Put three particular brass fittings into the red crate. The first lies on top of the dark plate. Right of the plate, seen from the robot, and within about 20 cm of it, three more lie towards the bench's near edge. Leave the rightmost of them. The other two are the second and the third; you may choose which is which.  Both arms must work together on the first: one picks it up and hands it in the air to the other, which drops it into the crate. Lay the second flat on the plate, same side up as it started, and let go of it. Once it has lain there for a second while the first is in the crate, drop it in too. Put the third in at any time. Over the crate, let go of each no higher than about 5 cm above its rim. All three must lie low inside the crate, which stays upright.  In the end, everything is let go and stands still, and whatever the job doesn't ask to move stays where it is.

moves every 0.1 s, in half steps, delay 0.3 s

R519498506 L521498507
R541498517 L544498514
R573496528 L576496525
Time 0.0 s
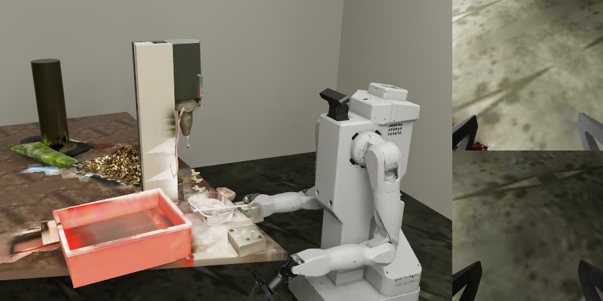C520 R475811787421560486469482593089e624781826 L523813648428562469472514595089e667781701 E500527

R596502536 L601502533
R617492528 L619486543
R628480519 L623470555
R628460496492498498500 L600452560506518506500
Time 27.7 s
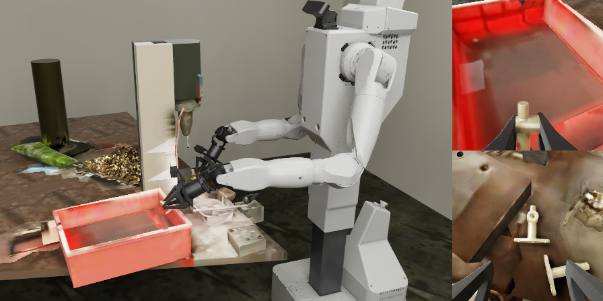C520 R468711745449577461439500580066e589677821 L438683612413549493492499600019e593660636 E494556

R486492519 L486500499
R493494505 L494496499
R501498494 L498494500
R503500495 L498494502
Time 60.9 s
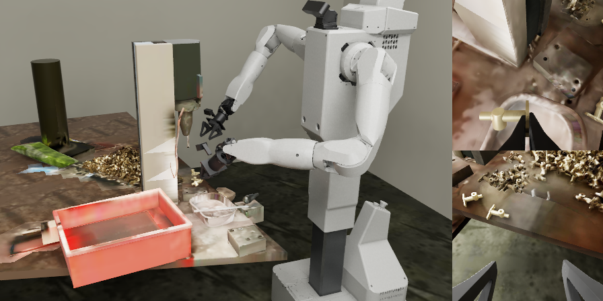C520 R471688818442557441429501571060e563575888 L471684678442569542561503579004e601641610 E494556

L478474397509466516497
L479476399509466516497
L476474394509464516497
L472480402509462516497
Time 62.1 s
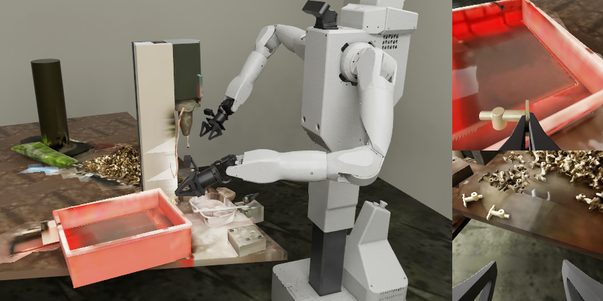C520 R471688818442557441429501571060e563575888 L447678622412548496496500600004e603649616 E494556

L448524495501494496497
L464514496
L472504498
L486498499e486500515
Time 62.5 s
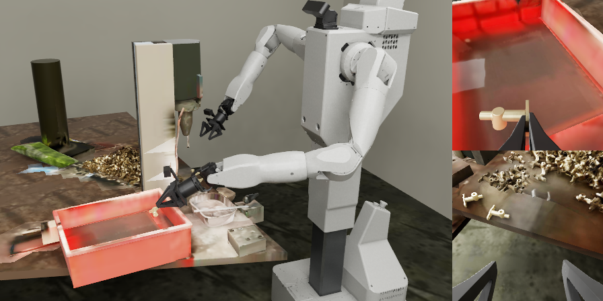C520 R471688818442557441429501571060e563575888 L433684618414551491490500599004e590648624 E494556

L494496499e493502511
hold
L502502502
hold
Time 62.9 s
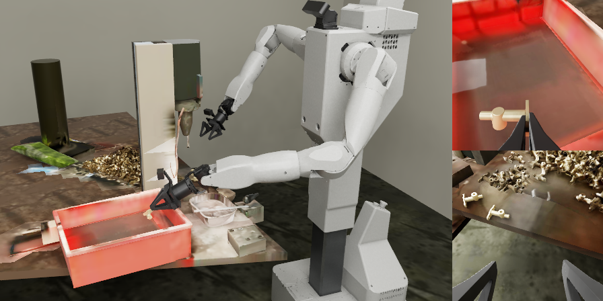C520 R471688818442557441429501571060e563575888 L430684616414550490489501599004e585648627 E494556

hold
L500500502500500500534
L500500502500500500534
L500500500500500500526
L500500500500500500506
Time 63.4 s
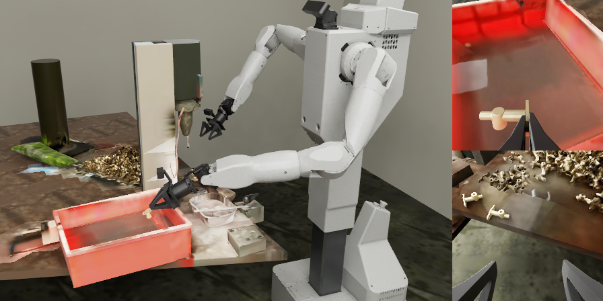C520 R471688818442557441429501571060e563575888 L430684616414550490489501599011e585648627 E494556

hold
hold
hold
hold
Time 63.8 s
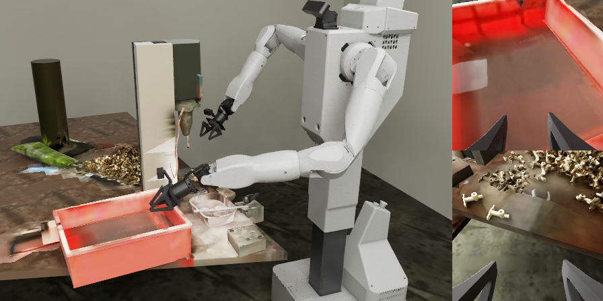C520 R471688818442557441429501571060e563575888 L430684616414550490489501599036e586648627 E494556

hold
L518488510
L539480519
L569468538
L593464535
L608468557
L612476578
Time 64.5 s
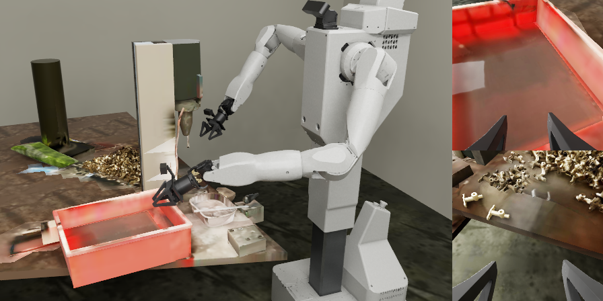C520 R471688818442557441429501571060e563575888 L435680623413549491490500599036e592650625 E494556

L597502608501508494500e577540515
L578522628500514490500e554538526
L557542640501516488500
L543546639500516490500
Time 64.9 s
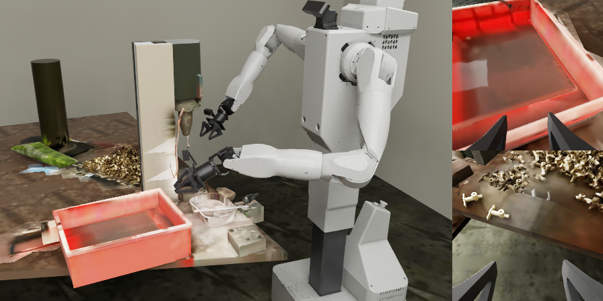C520 R471688818442557441429501571060e563575888 L455673635414550491490501599036e607656622 E494556

L534544635500514492500
L532544632500514492500
L534546635500514492500
L534546635500514492500
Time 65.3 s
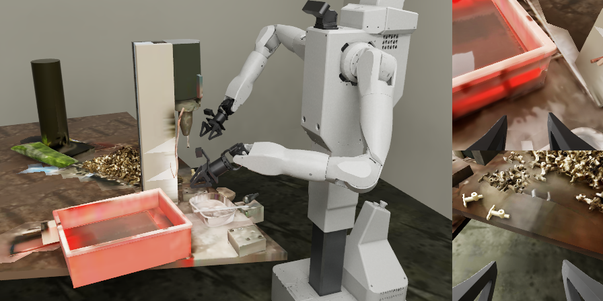C520 R471688818442557441429501571060e563575888 L464682661417556500501501600036e612662629 E494556

L532544632500514492500
L530542634500514490500
L523542634500516490500
L517540637500518490500
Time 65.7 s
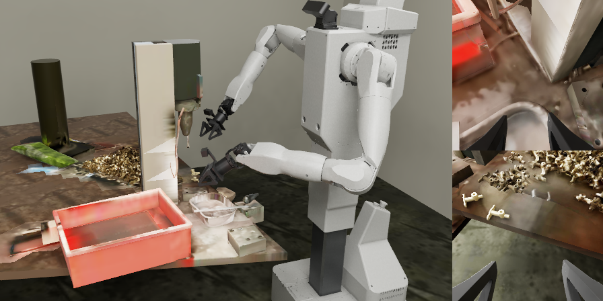C520 R471688818442557441429501571060e563575888 L471693688421561508511501599036e611667638 E494556

L506540637498524489500e450500540
L496534636498530491500e433490532
L474518627497536495500
L458512616496538499500
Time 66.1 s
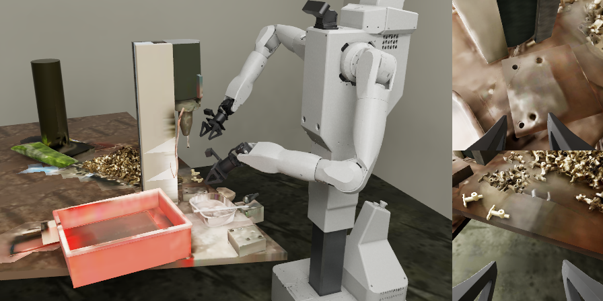C520 R471688818442557441429501571060e563575888 L477704716429567518524499597036e606670647 E494556

L453508600496536499500
L454504586496532499500
L457498562496526499500
L463494547498522502500
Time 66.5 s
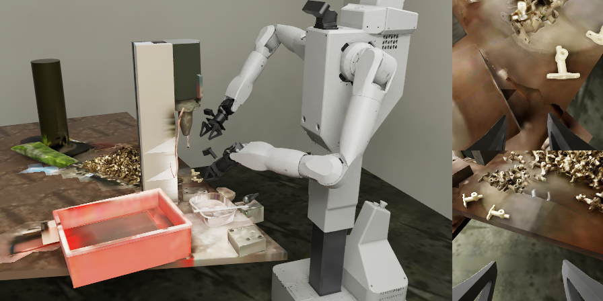C520 R471688818442557441429501571060e563575888 L474711742439571536550498587036e592667653 E494556

L471492530498514502500
L480496518498508502500e462474504
L489496506e476482497
L492496498
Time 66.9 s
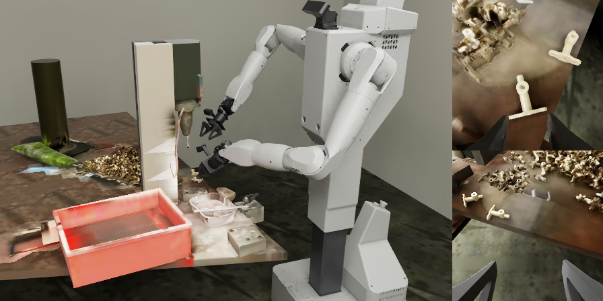C520 R471688818442557441429501571060e563575888 L468711754446571545563499577036e580662658 E494556

L490492492
L495496495
L495494497
L495494495
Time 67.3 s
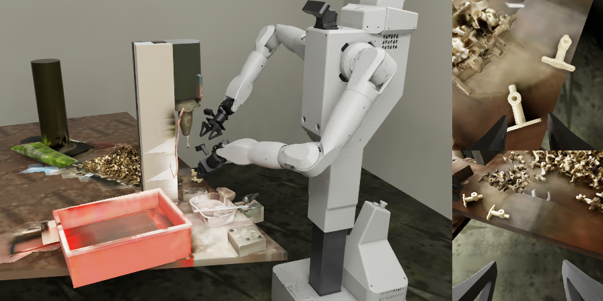C520 R471688818442557441429501571060e563575888 L468712755448572546565499576036e576659658 E494556

L495494497
L497496497
hold
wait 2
L496506499500486500500
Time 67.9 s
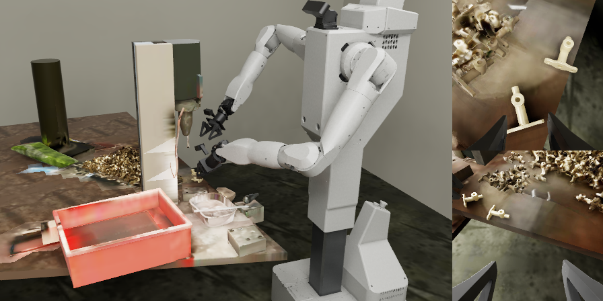C520 R471688818442557441429501571060e563575888 L467711755447572546565499576036e577660659 E494556

L490512500498472500500
L492524507500464498500
L508536530503468495500
L504538538503482495500
L493534533503496497500
L484520517e478486516
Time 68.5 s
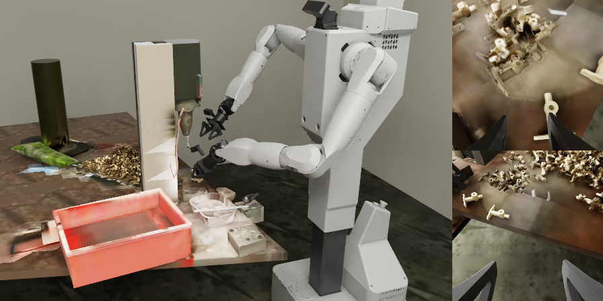C520 R471688818442557441429501571060e563575888 L462714751437571530545502589036e579663665 E494556

L483510504e478486505
L492506500
L497500503
L503500505
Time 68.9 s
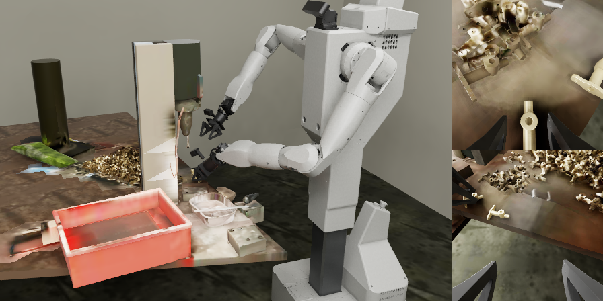C520 R471688818442557441429501571060e563575888 L460719756437572530543500590036e579665672 E494556

L505500507
L505500505
L505500505
L503500503
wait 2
L504498511
L507498522500504500500
L506498520
L502496511
hold
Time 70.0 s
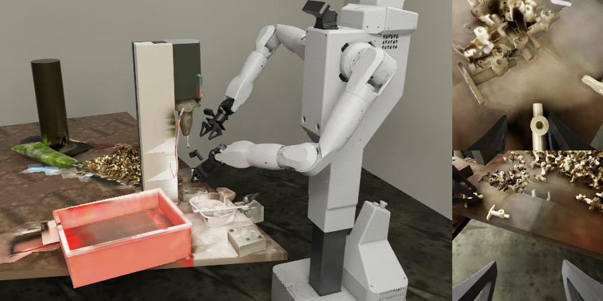C520 R471688818442557441429501571060e563575888 L460720756437572530543500590036e578664672 E494556

hold
hold
L500500498500500500464
L500500498500500500464
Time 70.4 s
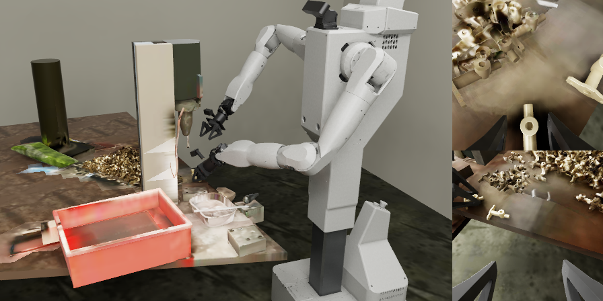C520 R471688818442557441429501571060e563575888 L461719758438572531544500590036e578664673 E494556

L500500498500500500478
L500500500500500500486
L500500500500500500486
L500498500500500500486
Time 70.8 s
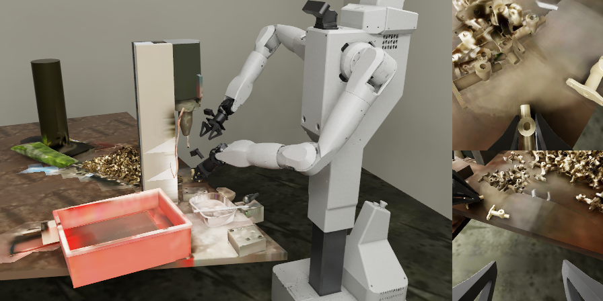C520 R471688818442557441429501571060e563575888 L460719758437571531544500590015e578664673 E494556

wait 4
L508478502
L517460506
L532428503
L540410497
L543426446503484505490
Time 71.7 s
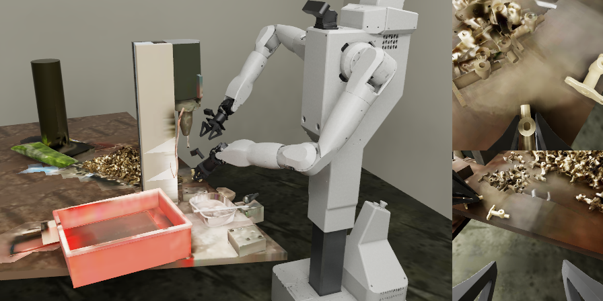C520 R471688818442557441429501571060e563575888 L462716759438572531545501589015e579664672 E494556

L541454400504470509490
L545486371504464509490e589526432
L547502363503466507490e586518427
L528488363503470507490
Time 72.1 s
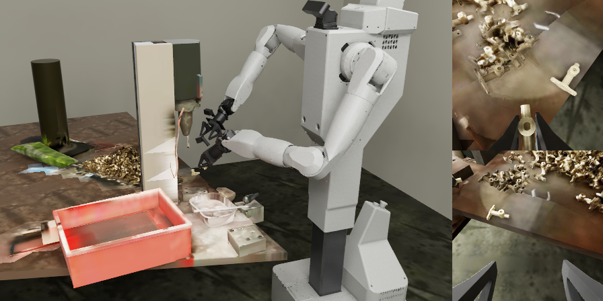C520 R471688818442557441429501571060e563575888 L467699750432568526536501593015e587667665 E494556

L510468361504472509490
L499462367504482511490
L490458369501488513490
L482458369501492513490
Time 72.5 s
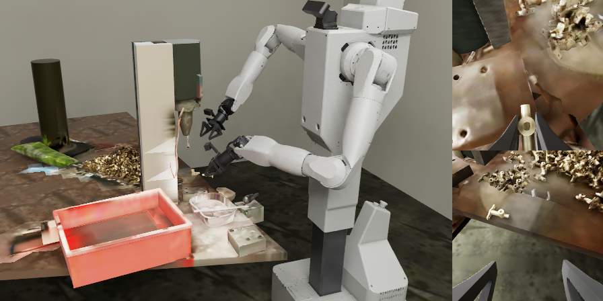C520 R471688818442557441429501571060e563575888 L474700723426566511515500599015e601670652 E494556

L475456361499494514490
L470452366499496514490
L466446367499496512490e516468438
L462444367499494512490e514468446
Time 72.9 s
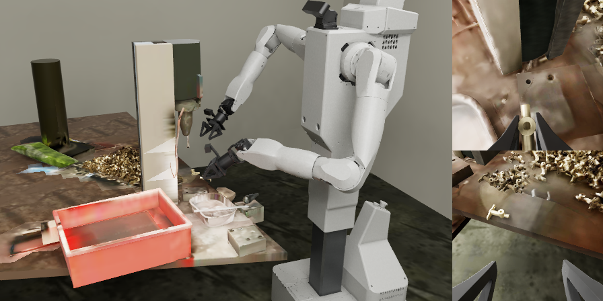C520 R471688818442557441429501571060e563575888 L471693699420560508509499600014e607667639 E494556

L466448367499494512490
L468454376499496512490
L467452372499496512490
L461446362499494512490
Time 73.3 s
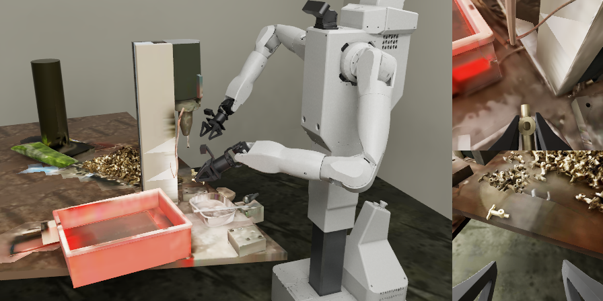C520 R471688818442557441429501571060e563575888 L464684673415553506507500600014e610660627 E494556

L459444362501494515490e500468465
L442460372500492510490e478478487
L429484384499490506490
L409512420500488500490
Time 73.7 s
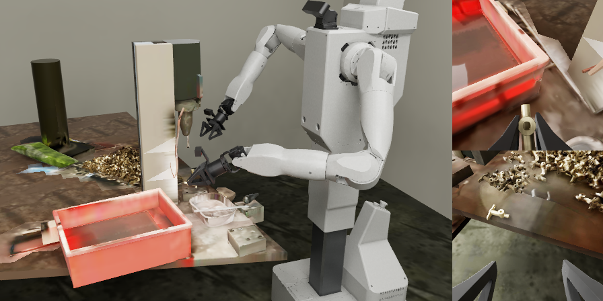C520 R471688818442557441429501571060e563575888 L458676649412547505505499600014e609654619 E494556

L397522446500488498490
L401524474503490497490
L413520487503490497490
L433510489502492498490
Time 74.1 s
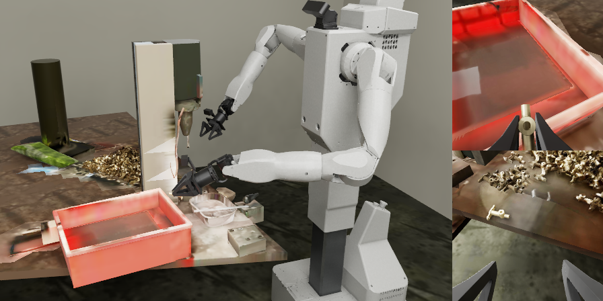C520 R471688818443557441429501571060e563575888 L443680627412547495495501600014e600651620 E494556

L446506492500494500490
L464502498e462496531
L472498498500498502490e474498525
L485494501
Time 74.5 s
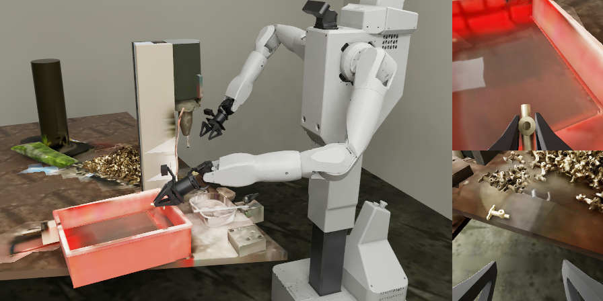C520 R471688818443557441429501571060e563575888 L430685625414550491490500599014e586650628 E494556

L493492503
L495488503
L496488501
L496488501
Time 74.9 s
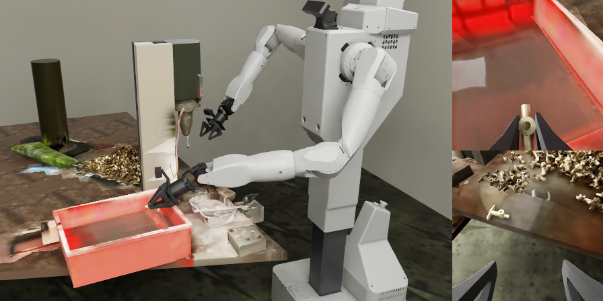C520 R471688818442557441429501571060e563575888 L427687624414551490489500599014e582650631 E494556

L496490501
L498492502
L498494502
hold
hold
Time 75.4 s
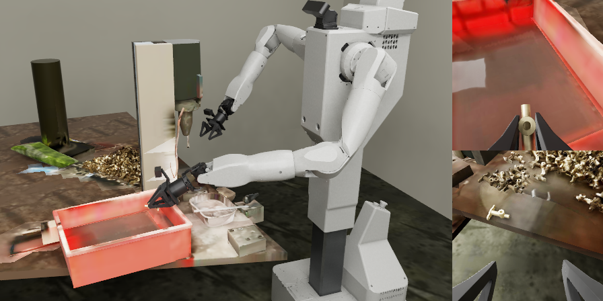C520 R471688818442557441429501571060e563575888 L427686624414550490489500599014e582649631 E494556

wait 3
L500498500500500498525
L500498500500500500525
L502500500500500500521
hold
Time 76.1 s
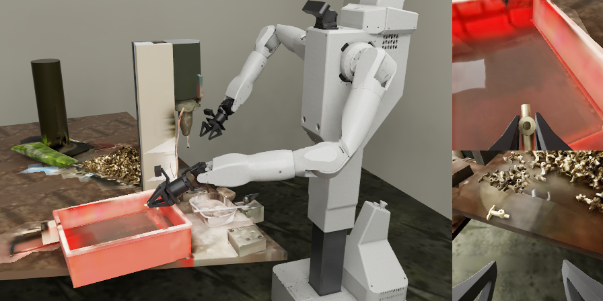C520 R471688818442557441429501571060e563575888 L427686625414550490489500599017e582649631 E494556

hold
hold
hold
hold
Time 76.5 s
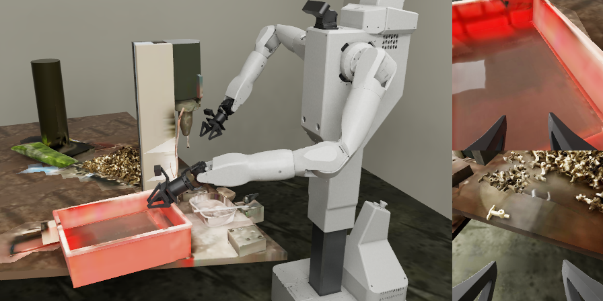C520 R471688818442557441429501571060e563575888 L426685625414550490489500599037e582649631 E494556

hold
L517490508
L533480516
L560472526
L579472530
L602468539
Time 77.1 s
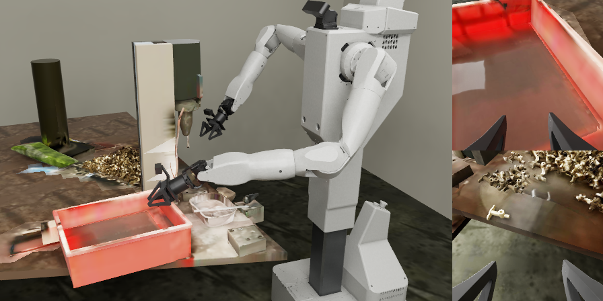C520 R471688818442557441429501571060e563575888 L428681627413549491490500599037e586650630 E494556

L615466546
L617472546e601532488
L614480542e596528493
L599490534
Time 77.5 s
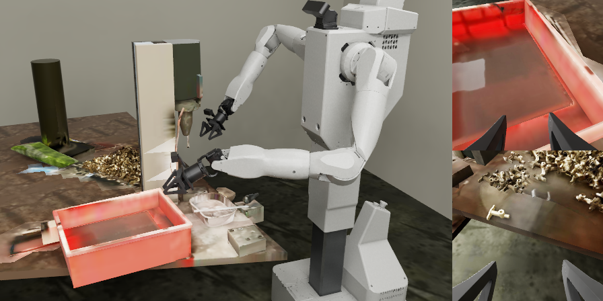C520 R471688818442557441429501571060e563575888 L445673635413549491489500599037e600655625 E494556

L586494538
L565498523
L551498509
L536500506
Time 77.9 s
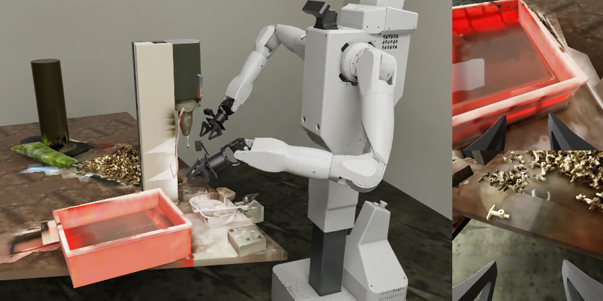C520 R471688818442557441429501571060e563575888 L464669643413549492490499599037e615659623 E494556

L524498503
L513500499
L505502497e502490490
L503502497e500490490
